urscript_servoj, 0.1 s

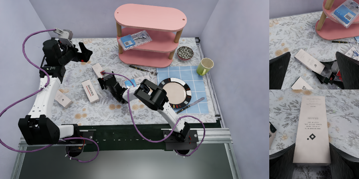R joints 57 135 75 47 23 5, 382 161 26, 82 53 -21, 54 -84 1, 55. L joints 1 72 66 -11 26 -5, 397 235 290, 87 -42 -26, -37 -90 21, 91. Camera -186 -13 970, 46 -3 -89, -2 -100 2
servoj([0.9909, 2.3557, 1.3069, 0.8178, 0.4045, 0.0938]) # right
rq_move(100) # right
servoj([0.0175, 1.2611, 1.1511, -0.1868, 0.4508, -0.0854]) # left
rq_move(0) # left

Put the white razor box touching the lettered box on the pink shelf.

servoj([0.9879, 2.2577, 1.3219, 0.7183, 0.3932, 0.0911]) # right
rq_move(115) # right
